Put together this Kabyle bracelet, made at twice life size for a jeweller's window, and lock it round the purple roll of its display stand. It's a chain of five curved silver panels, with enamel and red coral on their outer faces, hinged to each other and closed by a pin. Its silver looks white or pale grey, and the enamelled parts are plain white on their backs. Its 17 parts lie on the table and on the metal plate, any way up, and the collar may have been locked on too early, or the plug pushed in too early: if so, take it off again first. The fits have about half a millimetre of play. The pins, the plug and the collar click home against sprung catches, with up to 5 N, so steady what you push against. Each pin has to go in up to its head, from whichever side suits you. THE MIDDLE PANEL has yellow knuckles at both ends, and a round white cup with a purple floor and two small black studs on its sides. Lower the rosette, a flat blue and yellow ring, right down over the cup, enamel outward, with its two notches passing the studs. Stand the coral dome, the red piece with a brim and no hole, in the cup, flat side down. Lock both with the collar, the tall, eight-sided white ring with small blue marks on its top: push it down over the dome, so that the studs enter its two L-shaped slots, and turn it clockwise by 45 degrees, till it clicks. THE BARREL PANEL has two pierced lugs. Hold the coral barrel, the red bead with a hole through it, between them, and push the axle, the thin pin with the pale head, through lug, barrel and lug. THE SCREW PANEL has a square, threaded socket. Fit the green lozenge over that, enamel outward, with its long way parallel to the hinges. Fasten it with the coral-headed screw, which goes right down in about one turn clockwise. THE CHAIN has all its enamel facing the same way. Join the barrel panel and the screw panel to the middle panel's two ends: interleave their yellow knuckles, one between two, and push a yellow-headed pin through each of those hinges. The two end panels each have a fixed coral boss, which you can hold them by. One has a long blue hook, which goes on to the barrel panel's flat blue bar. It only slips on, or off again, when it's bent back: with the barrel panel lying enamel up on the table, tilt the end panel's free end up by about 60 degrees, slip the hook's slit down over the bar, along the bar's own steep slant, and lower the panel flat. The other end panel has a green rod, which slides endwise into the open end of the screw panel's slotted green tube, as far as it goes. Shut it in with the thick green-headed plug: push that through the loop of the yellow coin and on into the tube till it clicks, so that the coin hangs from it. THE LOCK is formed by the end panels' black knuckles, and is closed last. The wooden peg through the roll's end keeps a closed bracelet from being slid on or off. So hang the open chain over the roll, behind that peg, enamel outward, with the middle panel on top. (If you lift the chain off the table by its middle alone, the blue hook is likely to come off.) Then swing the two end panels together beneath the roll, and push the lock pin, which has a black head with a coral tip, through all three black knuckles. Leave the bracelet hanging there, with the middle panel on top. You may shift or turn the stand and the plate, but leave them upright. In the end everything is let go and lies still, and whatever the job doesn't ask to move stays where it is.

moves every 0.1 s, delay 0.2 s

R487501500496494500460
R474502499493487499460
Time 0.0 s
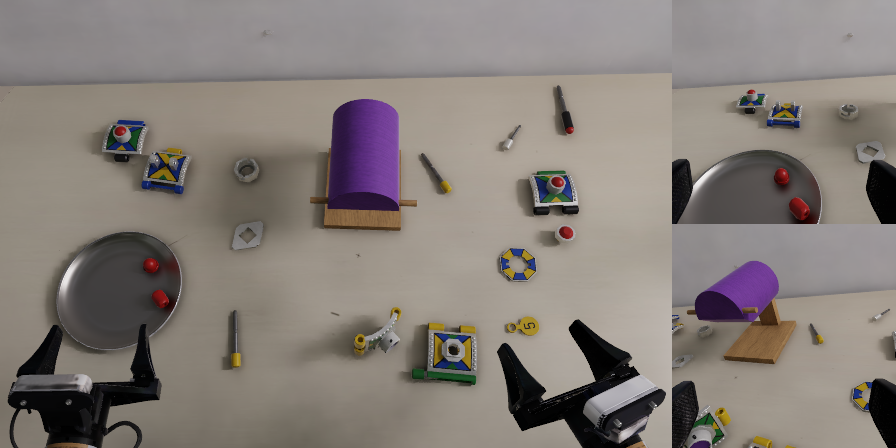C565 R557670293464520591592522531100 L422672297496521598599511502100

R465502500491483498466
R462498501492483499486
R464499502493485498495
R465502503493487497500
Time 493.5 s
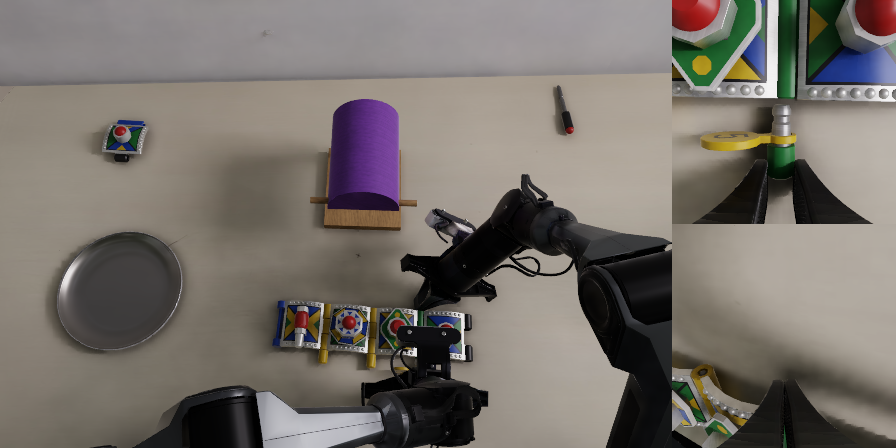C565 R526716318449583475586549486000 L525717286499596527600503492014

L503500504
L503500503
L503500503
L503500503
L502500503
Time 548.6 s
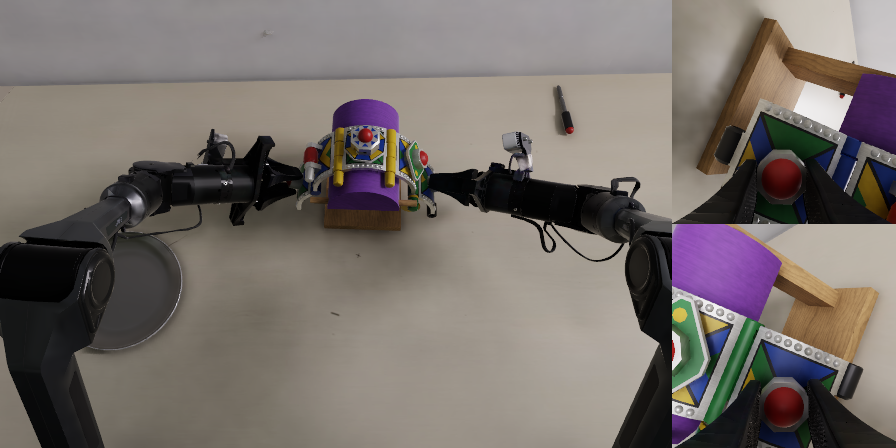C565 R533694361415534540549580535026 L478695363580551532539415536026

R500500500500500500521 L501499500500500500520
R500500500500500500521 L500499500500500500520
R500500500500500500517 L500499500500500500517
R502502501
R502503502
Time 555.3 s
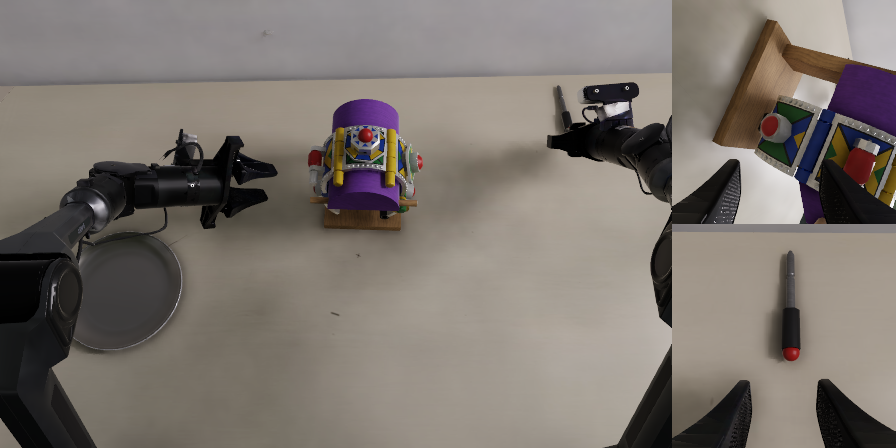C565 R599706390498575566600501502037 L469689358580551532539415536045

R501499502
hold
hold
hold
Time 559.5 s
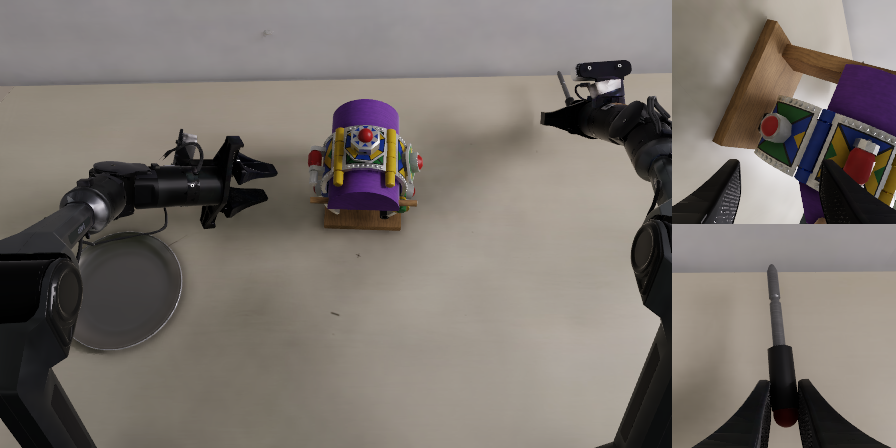C565 R594704399497574568600502502015 L469689358580551532539415536045

R469500483501498502490
R466500479
R464501475501499501490
R465502472
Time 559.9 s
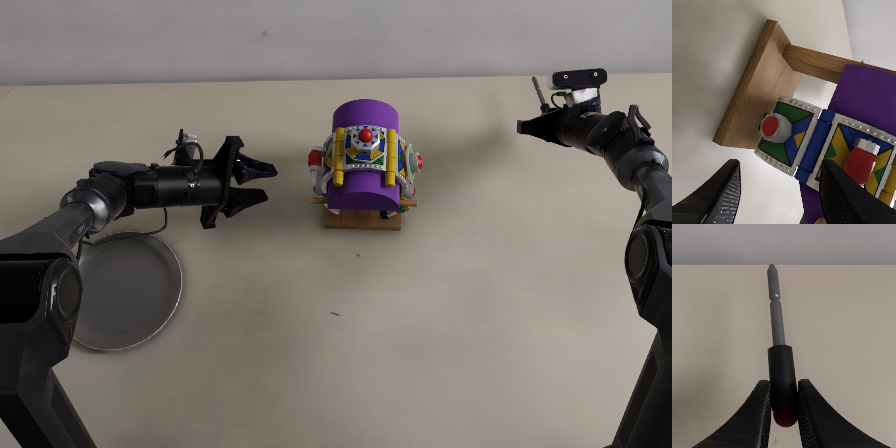C565 R583703395493573568600505505015 L469689358580551532539415536045

R470503472500500500490
R475504469
R477506465499501499490
R480507464498501498490
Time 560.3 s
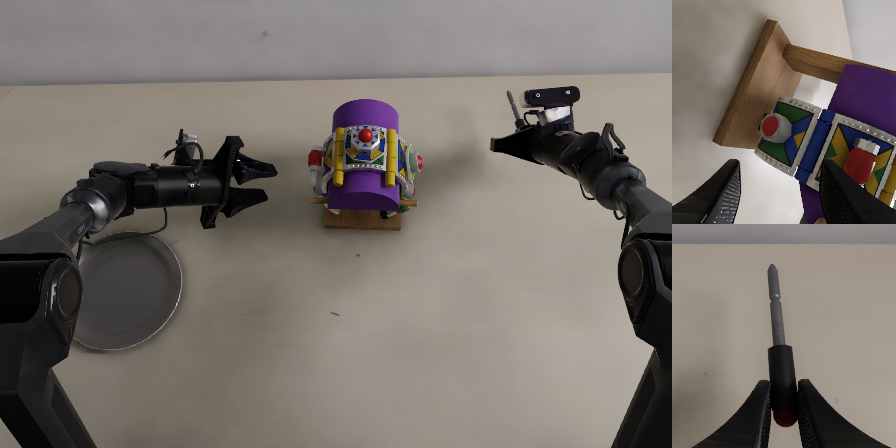C565 R572703386492573568600505506015 L469689358580551532539415536045

R484509461497502497490
R488510459497502497490
R490510459496502496490
R494508471497502497490
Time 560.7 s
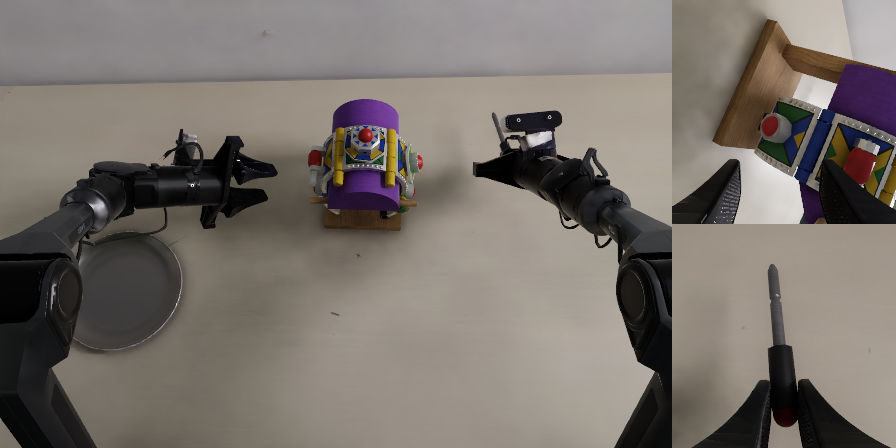C565 R565704374494574567600503506015 L469689358580551532539415536045

R497511475497503497490
R500514478497502497490
R501516478497502497490
R501518485498501497490
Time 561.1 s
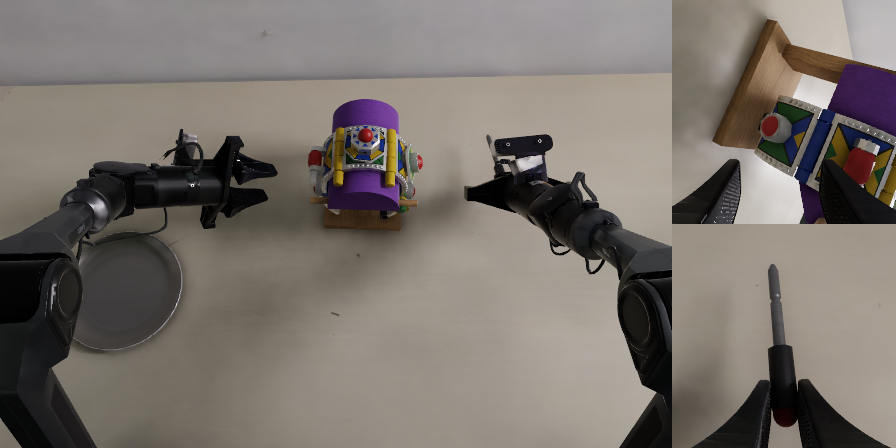C565 R563706366497576565600501504015 L469689358580551532539415536045

R501517491
R501516495
R502519495
R502519494
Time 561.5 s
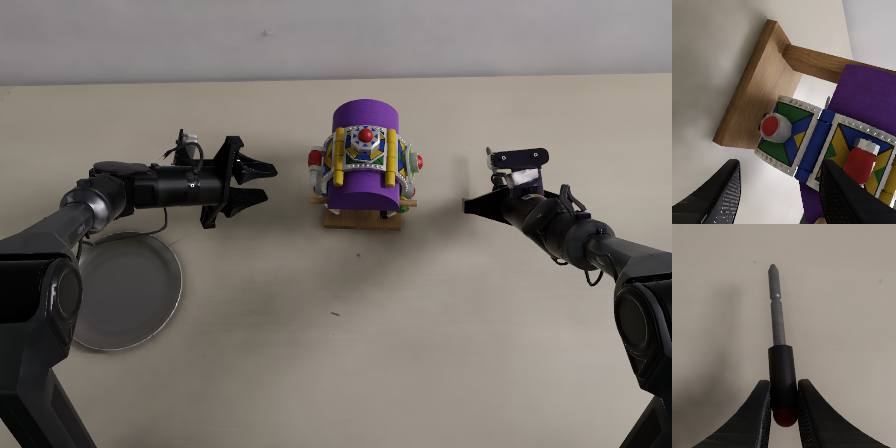C565 R563708363498576565600500503015 L469689358580551532539415536045

R501518494
R501518495
R502517495
R502514495
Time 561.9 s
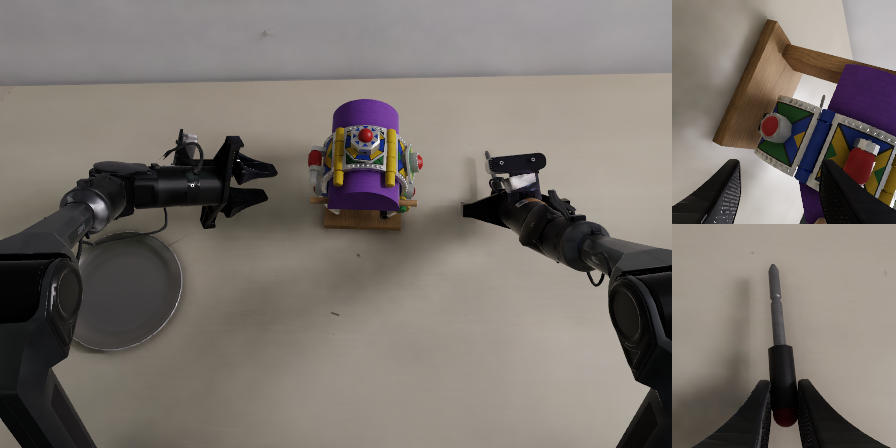C565 R563711363499576565600500503015 L469689358580551532539415536045

R501511494
R501510494
R502510494
R502509495
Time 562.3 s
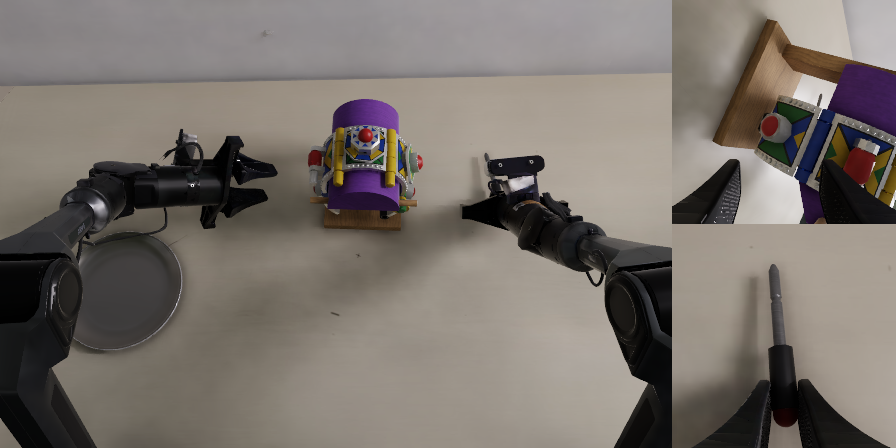C565 R563713363499576565600499503015 L469689358580551532539415536045

R501508495
R500504497
R500502499
hold
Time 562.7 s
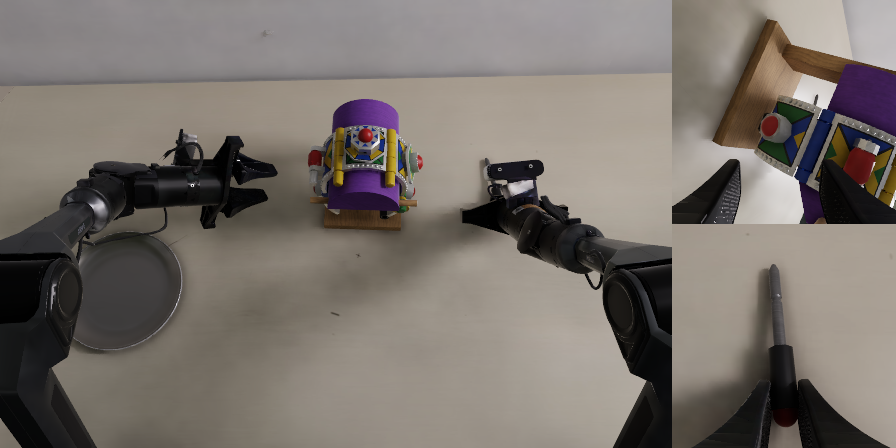C565 R563715362499577564600499503015 L469689358580551532539415536045

R500501500500500501523
R500501500500500501523
R500500500500500501517
R501500499
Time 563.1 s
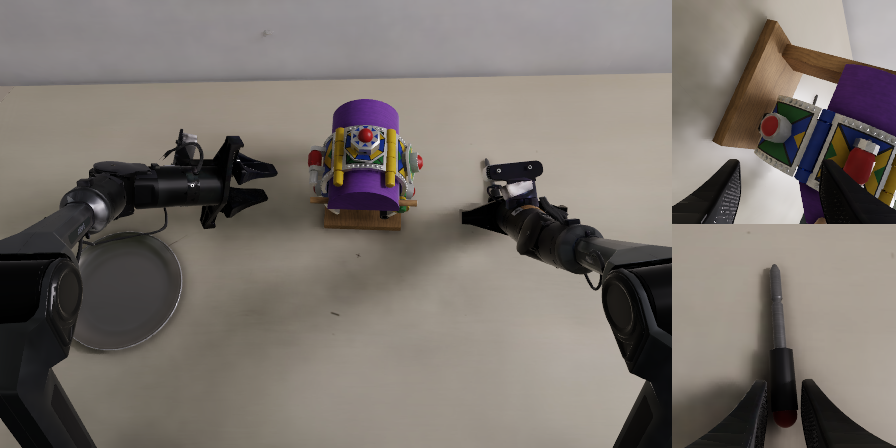C565 R563715362499577564600499503035 L469689358580551532539415536045

hold
hold
hold
R501497498505499500500
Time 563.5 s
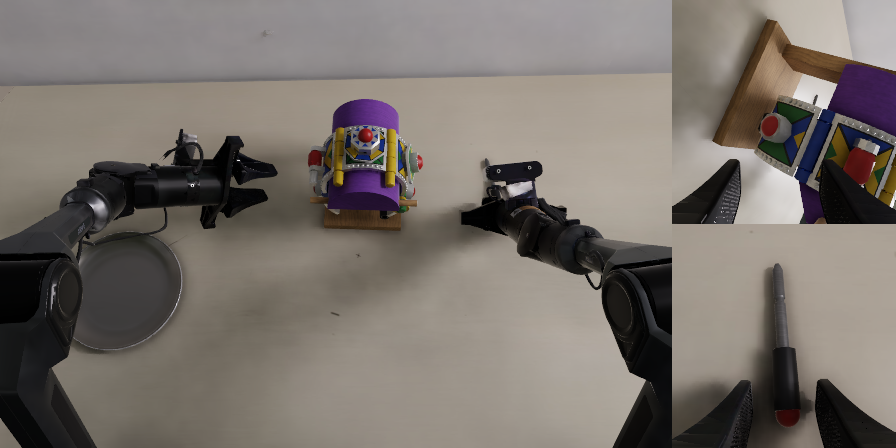C565 R563715361499577564600499503036 L469689358580551532539415536045

R501495497509498501500
R500491496515496502500
R500486497519495503500
R501482498521495503500
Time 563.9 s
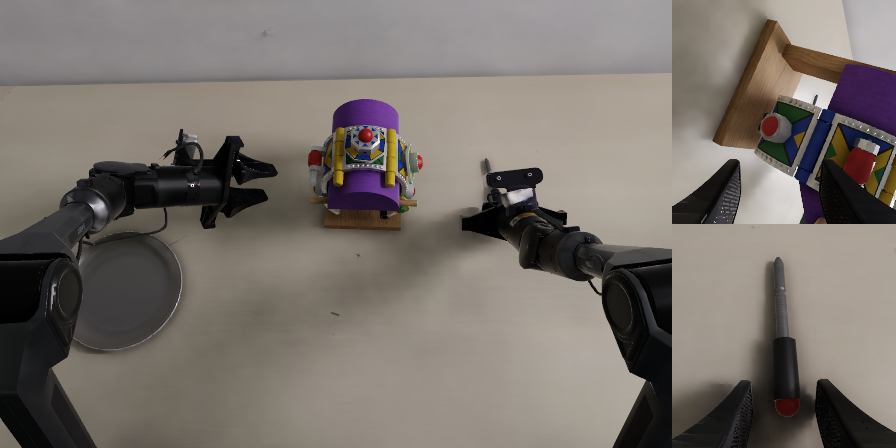C565 R563716359497573568600499505036 L469689358580551532539415536045

R501481498522495503500
R501485500516497502500
R501491501509499501500
R502496502503500501500
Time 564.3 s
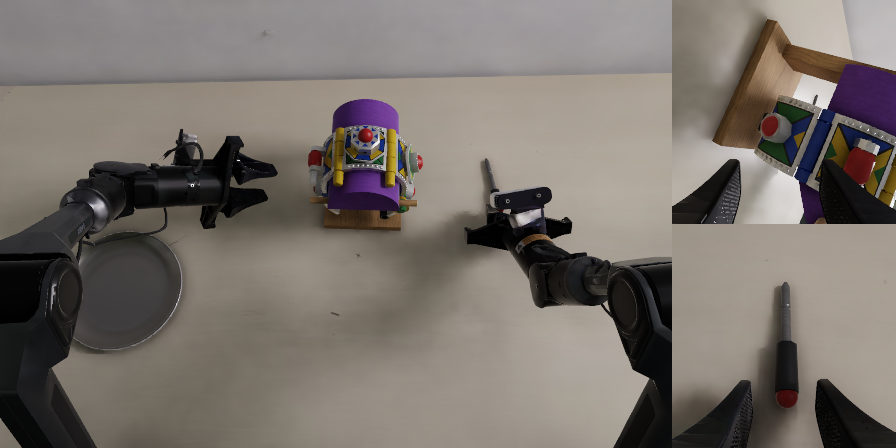C565 R563711358491557582599499511036 L469689358580551532539415536045

R502499501
R502500501
R502500501
R502500501
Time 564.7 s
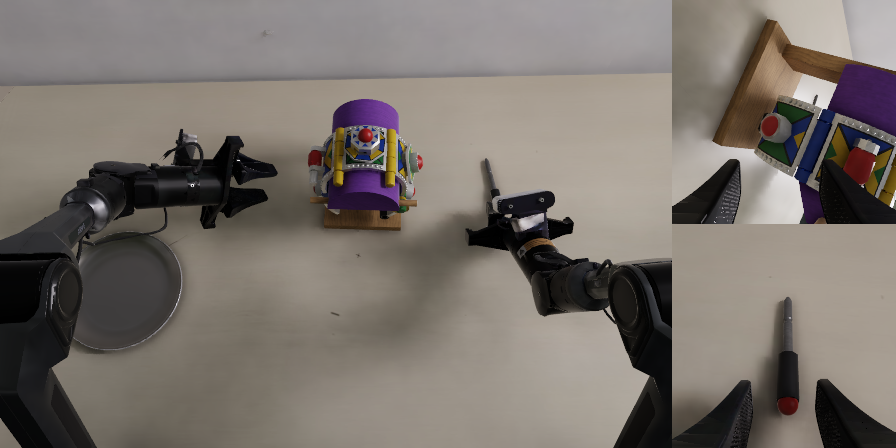C565 R563710358491554583599500511036 L469689358580551532539415536045

hold
hold
hold
hold
